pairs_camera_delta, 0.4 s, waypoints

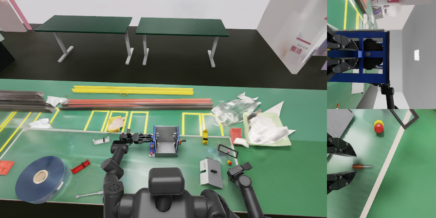R 543 551 1212, 23 54 81, 37 72 -59, 37. L -94 242 1273, 100 -3 -3, 0 77 -64, 18. Camera 1324, 1 -64 -77

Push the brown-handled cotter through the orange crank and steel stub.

R: position x=+6 y=+10 z=+15 rotation rx=-0.3 ry=+0.6 rz=+0.1 grip=+1 | L: position x=+0 y=+9 z=+5 rotation rx=-1.1 ry=-0.6 rz=+0.9 grip=-15
